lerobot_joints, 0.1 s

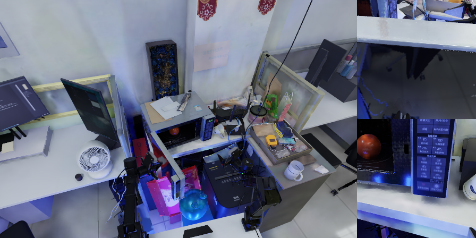R joints -9 83 25 57 -33 -1, 396 -274 127, 92 40 -4, 40 -92 0, 87. L joints 0 73 61 -19 59 28, 332 152 222, 41 -87 -27, -90 -44 2, 4. Camera -280 175 1167, 70 -15 -70, -20 -98 0
{"right_j1.pos": -9.0, "right_j2.pos": 82.7, "right_j3.pos": 25.4, "right_j4.pos": 57.2, "right_j5.pos": -33.2, "right_j6.pos": -0.8, "right_grip.pos": 100, "left_j1.pos": -0.3, "left_j2.pos": 73.1, "left_j3.pos": 61.0, "left_j4.pos": -18.9, "left_j5.pos": 58.8, "left_j6.pos": 28.4, "left_grip.pos": 4}

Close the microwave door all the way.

{"right_j1.pos": -9.9, "right_j2.pos": 83.2, "right_j3.pos": 25.0, "right_j4.pos": 57.9, "right_j5.pos": -35.1, "right_j6.pos": -0.4, "right_grip.pos": 100, "left_j1.pos": -0.3, "left_j2.pos": 73.1, "left_j3.pos": 61.0, "left_j4.pos": -18.9, "left_j5.pos": 58.8, "left_j6.pos": 28.4, "left_grip.pos": 2}
